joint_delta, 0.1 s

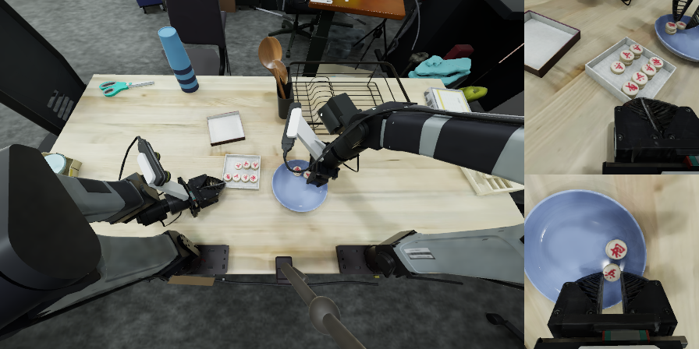R joints 25 90 52 -44 -12 -51, 244 -90 28, 4 24 -97, 98 -22 -1, 24. L joints 36 86 16 -26 68 88, 206 180 31, 52 -77 -37, -79 -60 13, 0. Camera 21 65 525, 40 -1 -92, 0 -100 2

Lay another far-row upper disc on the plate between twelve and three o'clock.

R504501499501505503493 L502493494502485500500
